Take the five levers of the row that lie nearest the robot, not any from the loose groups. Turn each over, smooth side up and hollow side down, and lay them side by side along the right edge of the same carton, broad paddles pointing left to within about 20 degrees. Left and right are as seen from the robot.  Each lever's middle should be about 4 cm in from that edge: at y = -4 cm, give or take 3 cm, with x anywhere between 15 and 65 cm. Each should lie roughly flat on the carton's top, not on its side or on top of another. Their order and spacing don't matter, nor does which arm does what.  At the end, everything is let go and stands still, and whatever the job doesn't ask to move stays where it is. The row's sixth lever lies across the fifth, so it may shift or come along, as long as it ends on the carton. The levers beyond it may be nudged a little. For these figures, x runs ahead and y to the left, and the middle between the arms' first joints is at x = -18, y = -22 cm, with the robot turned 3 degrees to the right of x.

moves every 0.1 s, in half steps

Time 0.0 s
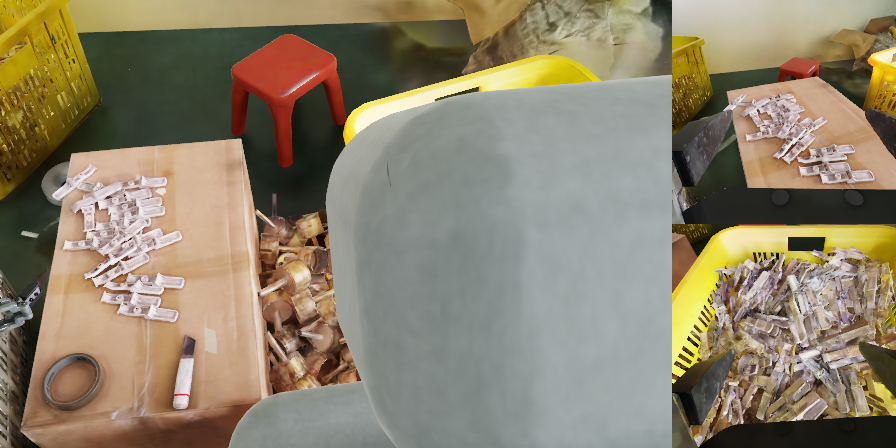C552 R616671396457559568586503551102e655626254 L394663361521525594598499479102e429683230

L506506502496506505460
L512512503493512508460
L519520506489520516460
L523528507486526519460e430440484
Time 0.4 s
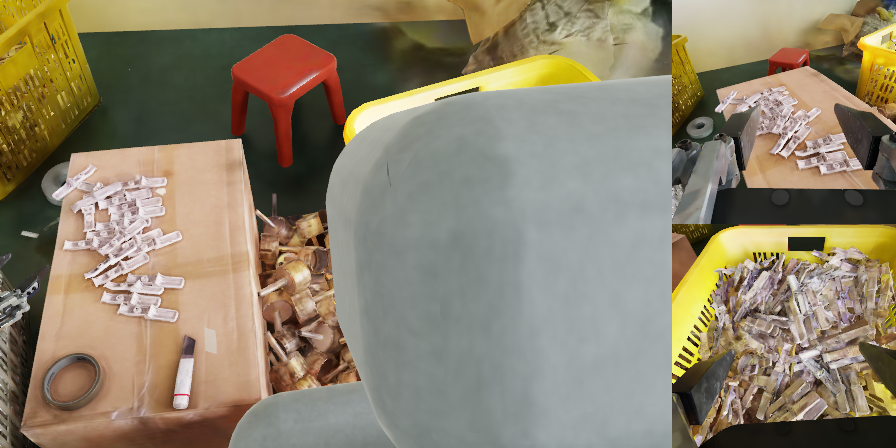C552 R616671396457559568586503551102e655626254 L397665362528532590595506468054e422678230

L525530507486530521467e423430486
L524538505484530520481
L524538505484528520494
L524534505486528521500
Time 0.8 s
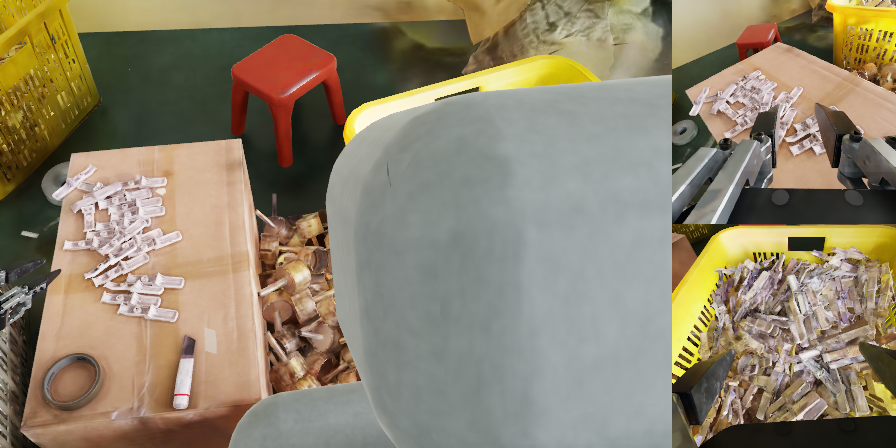C552 R616671396457559568586503551102e655626254 L402671363541546579584516448029e408665230

L526532505486530521500e434424512
L524532505484528520500e433414516
L522536504483528522500
L524536503484528520500
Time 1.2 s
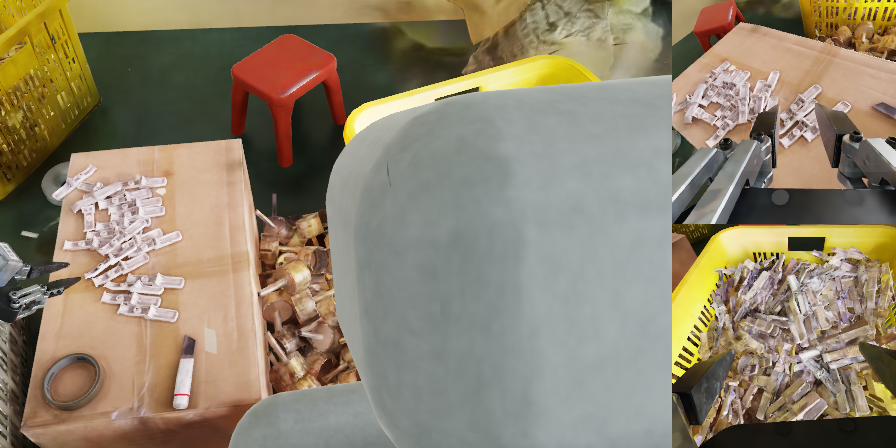C552 R616671396457559568586503551102e655626254 L406677364547561564568521429029e396650235

L522534504486528521500
L522532504486530521500e450406542
L522532504483530522500e451392548
L520536504483528522500
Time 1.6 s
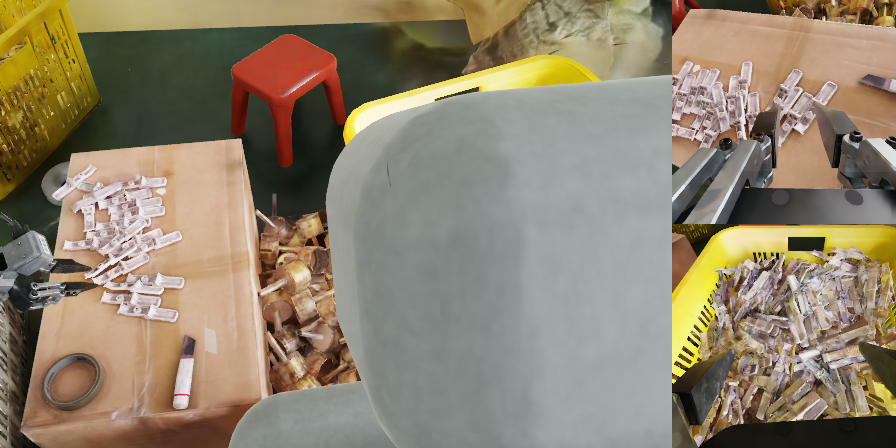C552 R616671396457559568586503551102e655626254 L411682366549574546547522415029e386630245

L520536502486528521500
L518534501485528523500
L516536501483528522500
L515540498483528522500
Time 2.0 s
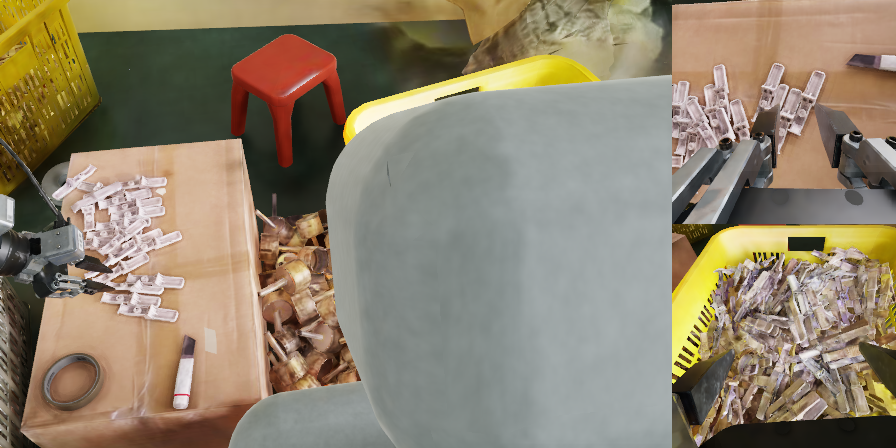C552 R616671396457559568586503551102e655626254 L415688367544585529524520405029e382604261

L514544496483528522500
L515540498483528522500
L514534502486526521500
L513526504489522516500
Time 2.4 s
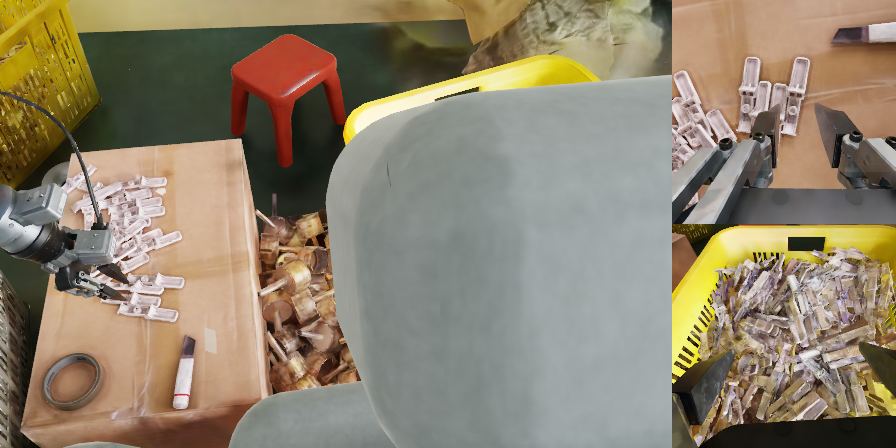C552 R616671396457559568586503551102e655626254 L418695367535593512503511401029e386588279

L508522500492518512500
L504512501496510507500
L503510503496508507500
L503512503495510509500
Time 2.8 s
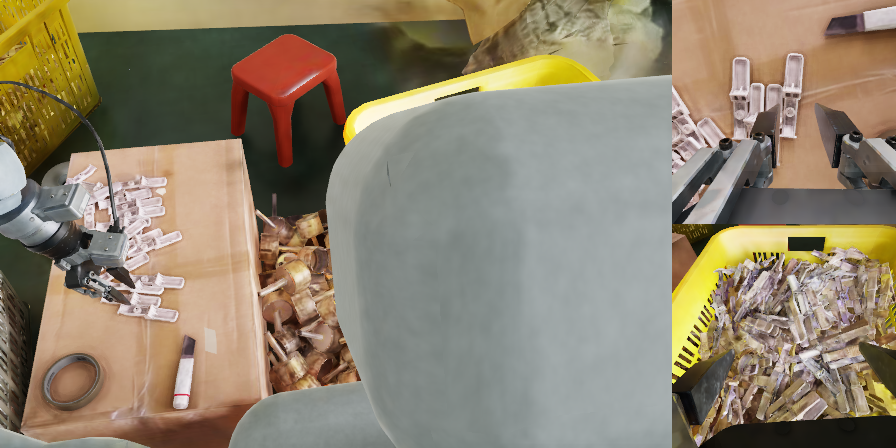C552 R616671396457559568586503551102e655626254 L419697368529595505494507400029e389585287

L506514502495512509500e511496532
L504514501494512507500
L506514502494512507500
L503508503496506505500
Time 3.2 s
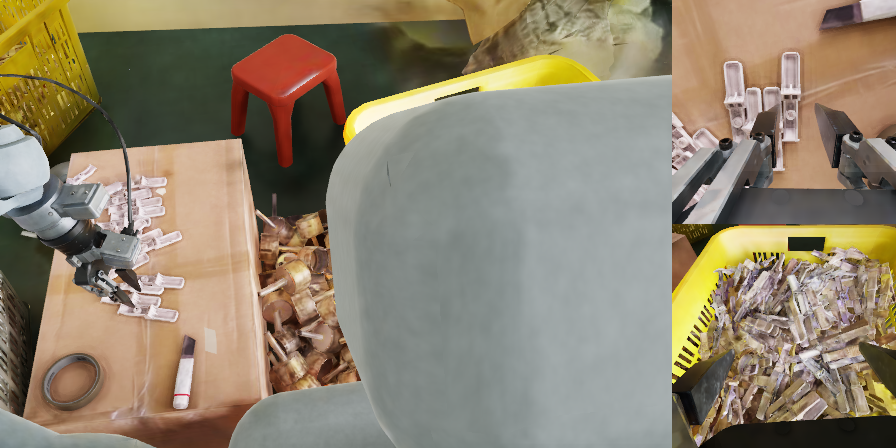C552 R616671396457559568586503551102e655626254 L420700368525597499486503401029e392583293

hold
hold
hold
hold
R488492499500496508460 L515516500
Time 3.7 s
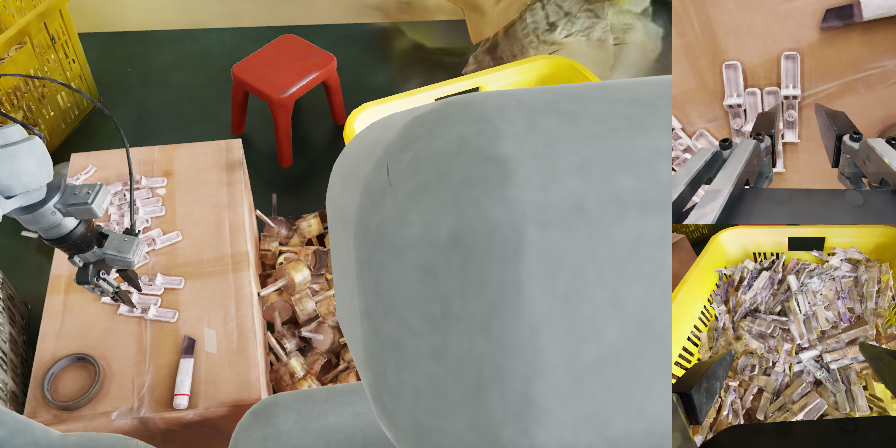C552 R616671396456559568586504552097e656626254 L420701368524597499486503401029e392583295

R474482495499490516460 L531532501
R460472495499488518460 L538544497
R447466495499490518462e507472512 L535546495
R437466494499490518474e509466513 L524538495
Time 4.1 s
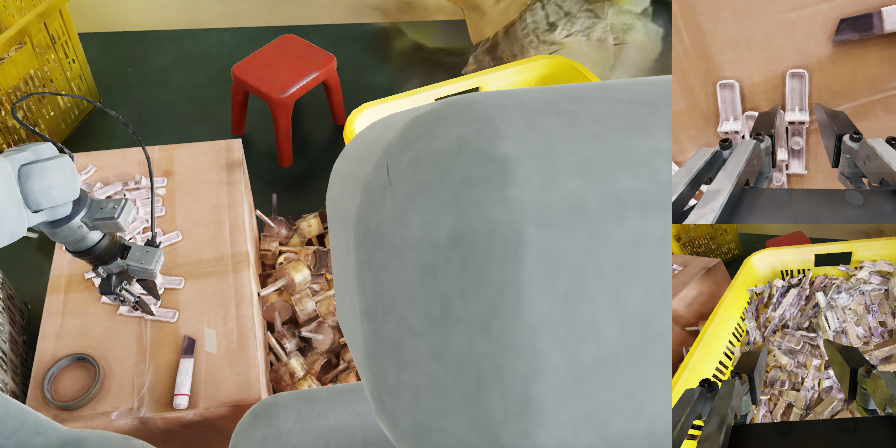C552 R606665394443552564580516558044e656624256 L426709368524597499486503401029e393585299

R436474492498490514486 L516530496
R448480493499492510500 L509520498500502500500
R445478495499492512500 L504512499
R437474494498490514500e507480519 L502510501
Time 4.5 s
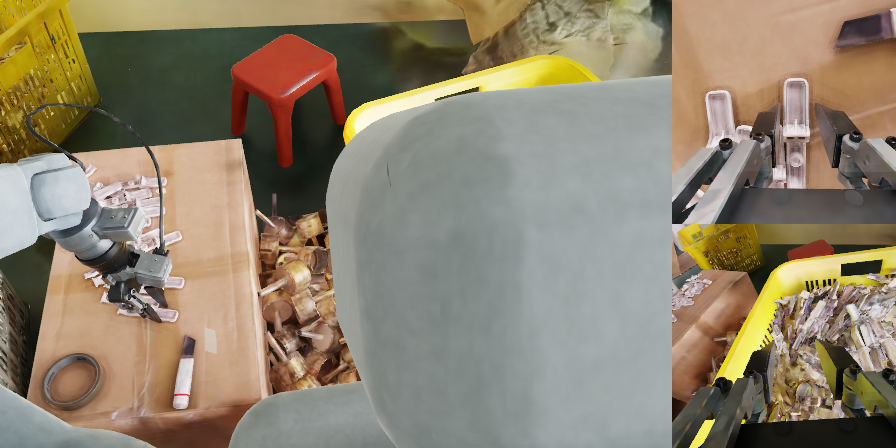C552 R594660393435547560574525562036e657622258 L428712368524597499485502401029e394586301

R445480495499492510500e506474516 L501508502
R445484495499492510500 L500504500502502501472
R435482494500490515500 L500502500502502501472
R441486495499492512500 L502500499500500500481
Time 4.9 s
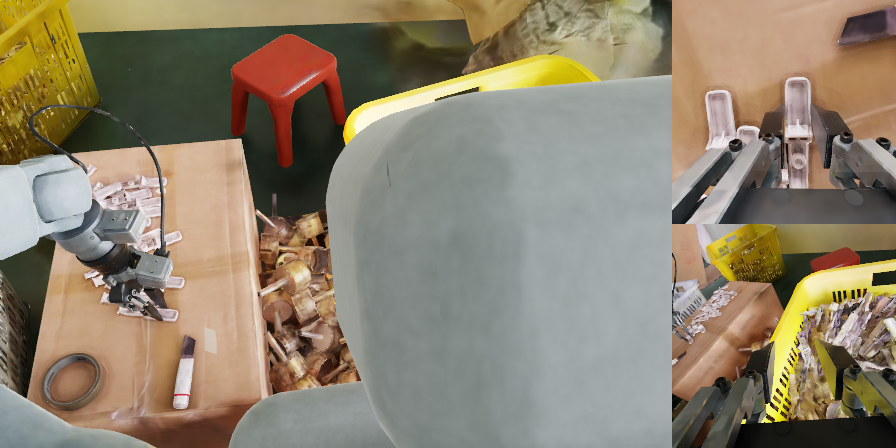C552 R582655392427540556568531566036e658619262 L428713368523597499485503401020e394586301

R443486496499492512500 L502500499500500500480
R433482495500490515500e506484529 L502500499500500500480
R443486496499492512500e505482526
R443490494497492510500 L502492499501498496490
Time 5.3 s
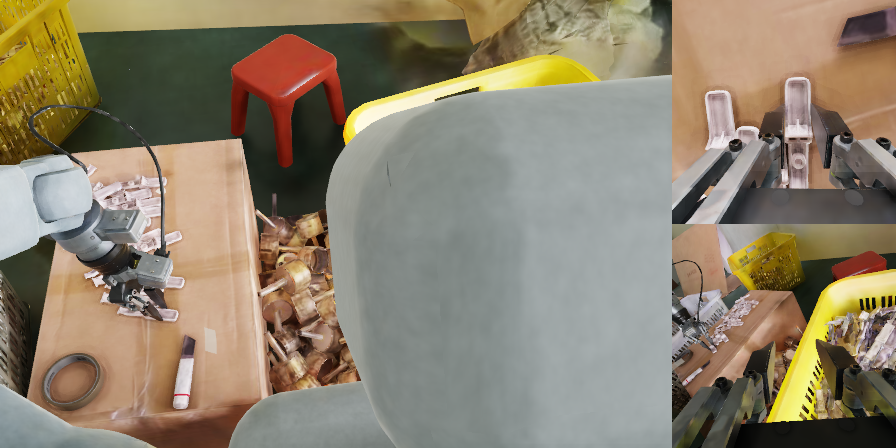C552 R570652392421534551561538569036e660617267 L428713368524597499485503401020e394586301

R435484496498492514500 L502482499502496494490
R442488493499492512500 L500482500500498494490
R442492493499492512500 L504466501502492486490
R433488495500490515500 L503450505504484478490
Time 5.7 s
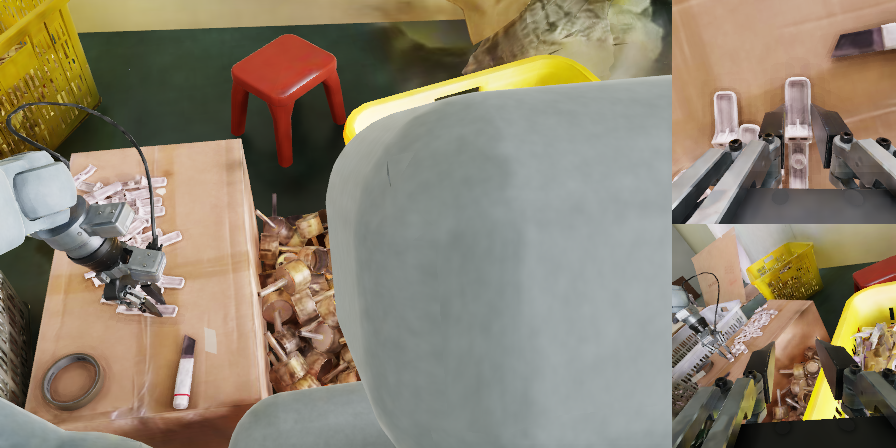C552 R557648391415526547553544572036e660616274 L429708368532595501491504401020e391587296

R442494493499490512500 L500452508506486481490
R443494496497492512500 L499452510506488481490
R435492496498492514500 L504444509505486476490
R440494493499492510500 L499454510504486480490
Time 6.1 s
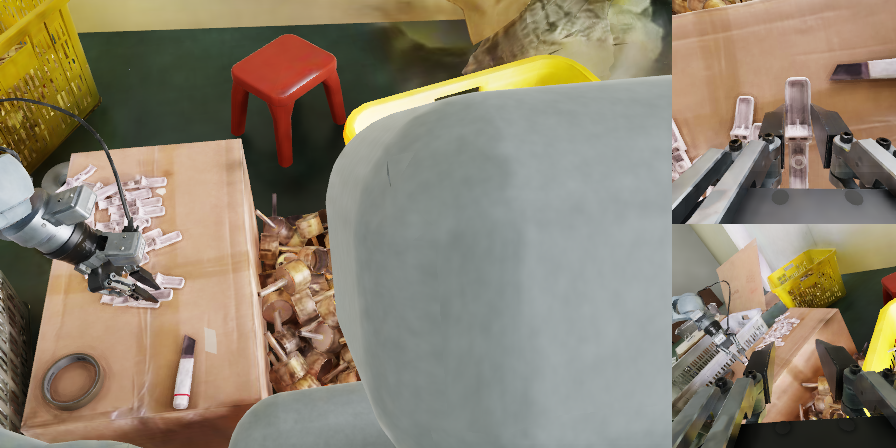C552 R544645390411518542545549575036e661615283 L429698369545589507502507400020e387590287

R442496493497492512500 L499454512504488480490e484524462
R433490495498490514500 L503446511505486476490e485528460
R443498494499492512500 L500454513504488478490
R445498496499492512500 L501452511504490478490
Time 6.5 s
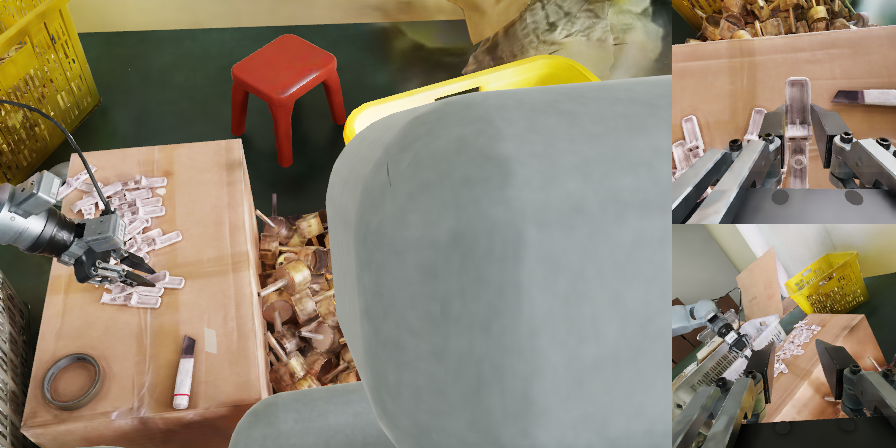C552 R532643390407509536535553577036e660614294 L430688370558580513512508401020e385594280

R437496496496492513500 L500446513503486476490
R443496496497492512500 L497456510502488480490
R445498496499492512500 L499454512502490480490
R436496498498492514500 L502446513502488473490
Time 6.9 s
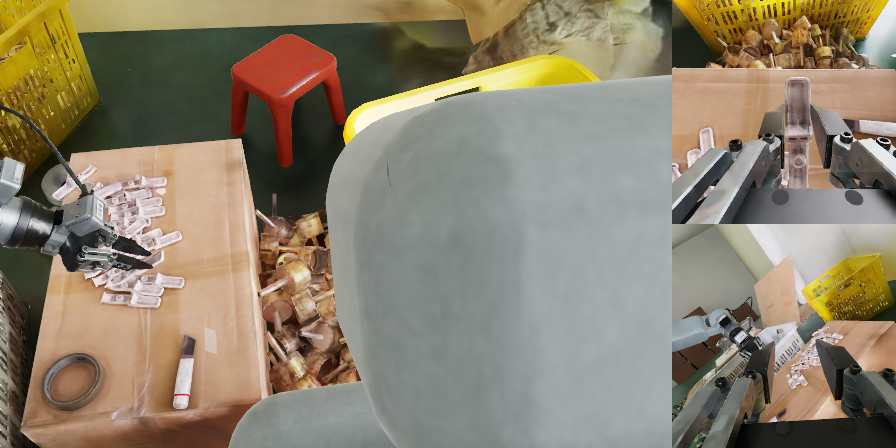C552 R519641389405500531525557578036e657613306 L431678372570569519522505403020e384596276

R445498495497492510500 L499456510502488480490
R445498496497492512500 L498458508502490480490
R435496500498492514500 L503444511502490473490
R443500496499492510500 L499458512500490479490
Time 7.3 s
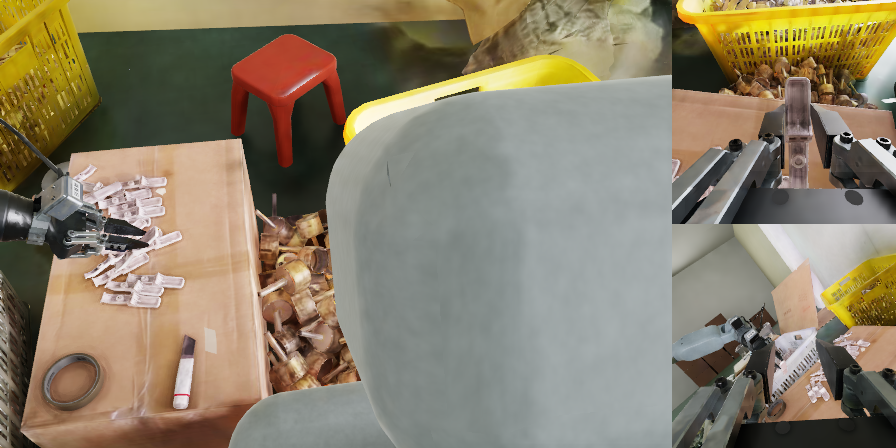C552 R506639388404492525516559579036e651614319 L432668374579556525530501405020e383599273

R447498497499492512500 L499460510498490479490
R438496499497492516500 L504448509497488474490
R443498496499492512500e461498564 L500458508500490479490
R444498498499492512500e455494562 L502458509498492479490
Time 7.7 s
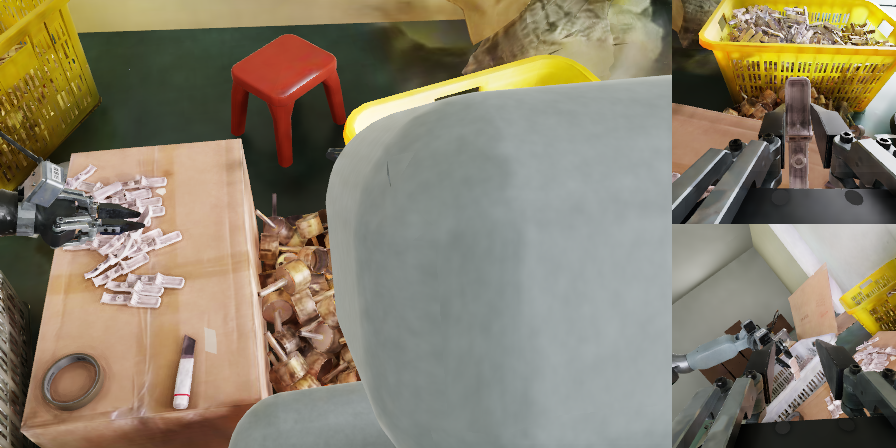C552 R494637387404482520505561579036e644616332 L433659376585543530536494407020e382601271

R435496500499492512500 L505450512497490474490
R442500498499494510500 L501460511497490480490
R444498498499494512500 L502460509496492478490
R438496499498492514500 L507446510495490474490
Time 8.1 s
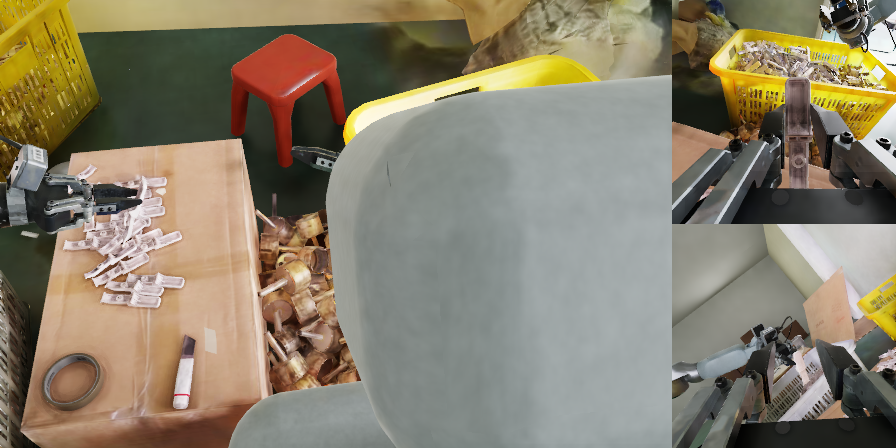C552 R482636386405474515495562578036e634618343 L434649378589528536541484410020e382602270

R445498496499492512500e441500554 L504460507495492480490
R446498501499494512500e437498552 L508456509498492479490
R434500497500492513500 L509448511495490474490
R443500496501492511500 L508460509494492477490
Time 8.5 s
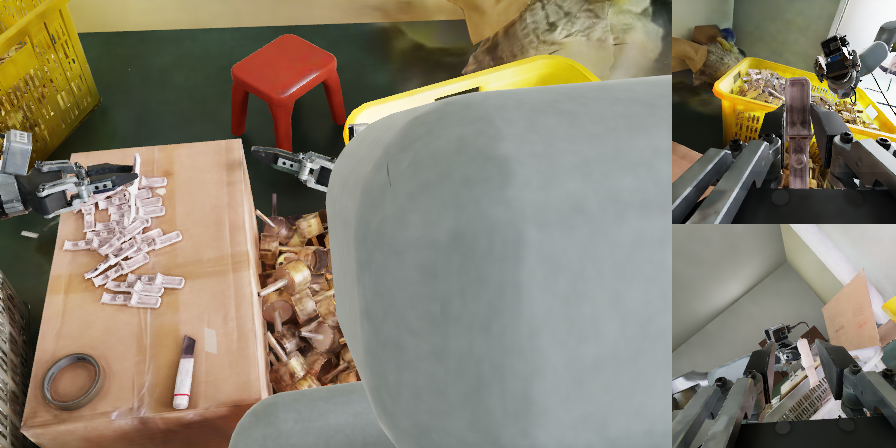C552 R469634384407465509484561578036e620620354 L435639381590514541543474414020e382604267

R446502499499494512500 L510460509494492479490
R439496501498494514500e426518539 L514452510492492477490
R443500496499492512500e427508535 L512456508495494480490
R453502497501494511500 L513464506495494480490
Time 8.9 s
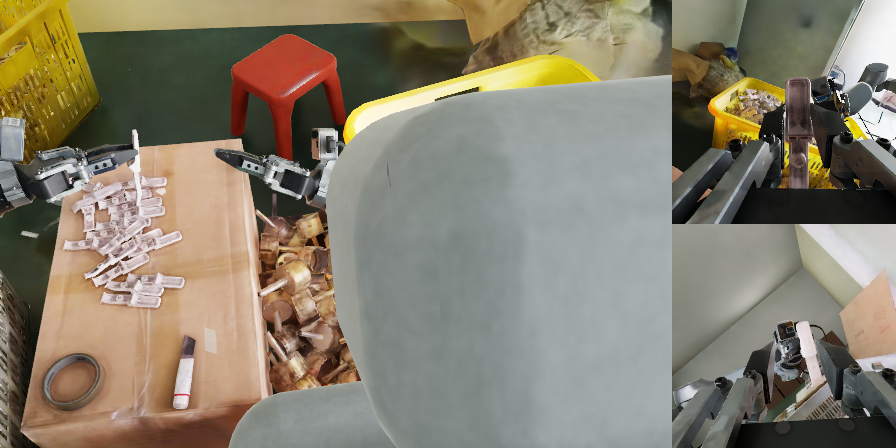C552 R458633383410456505475560576036e607624360 L437631383589502546543463418020e382606265

R462502501499496510500 L513468506495492480490
R465502498500494508500 L513474504494494484490
R473500500500496506500e456502514 L512478503495496488490
R482500503e467490513 L508484502498498493490
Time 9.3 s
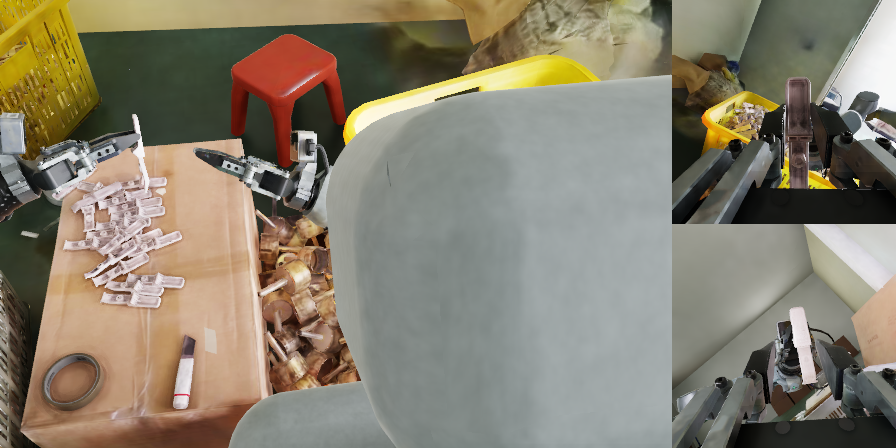C552 R452633383413451502469559575036e599627363 L439626384587495549542455421020e382607263

R484504497501496504500 L508486500498496491490
R486502498500496506500 L508486502497494489490
R484504499498498506500 L510488501495496488490
R485500500498498506500e469496508 L510488501495498490490
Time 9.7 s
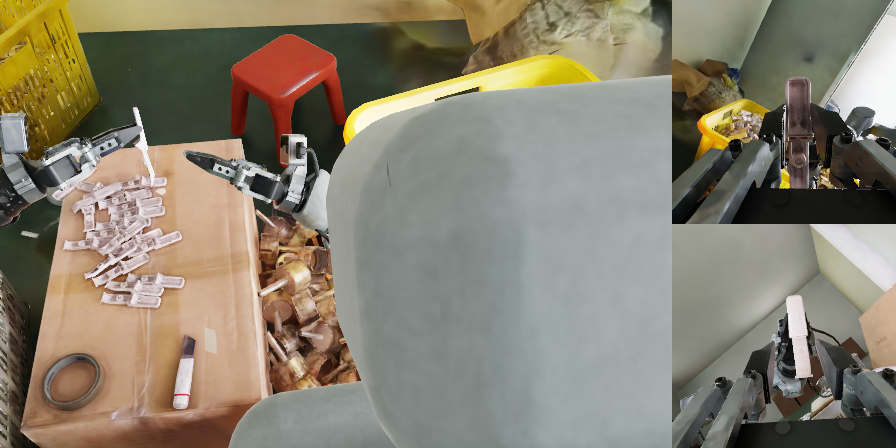C552 R449633382415447501465558574036e594629364 L440624385585490553541450424020e382609261

R487500500498496506500e466492509 L508490500496498491490
R485502496501496504500 L508488500497496489490
R489502501 L506494500498496493490
R496502501 L505498497
